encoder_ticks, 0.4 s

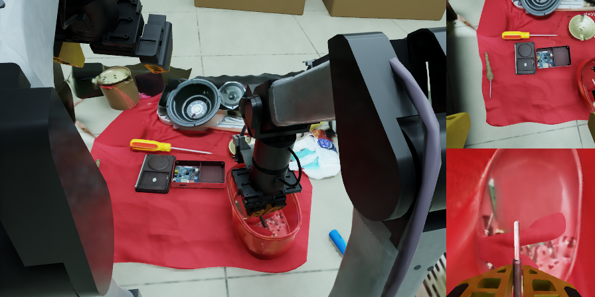R joints 17 95 56 -45 0 -2, 279 -39 46, 9 4 -100, 34 -94 0, 5. L joints 13 76 99 -83 6 12, 276 174 326, 50 1 -87, -1 -100 -2, 94. Camera -142 7 551, 75 4 -66, 8 -100 3
2247,3125,2681,1531,2050,2024,5,2191,2918,3169,1103,2117,2187,94

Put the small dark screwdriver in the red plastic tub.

2246,3148,2653,1549,2049,2023,0,2191,2918,3169,1103,2117,2187,94
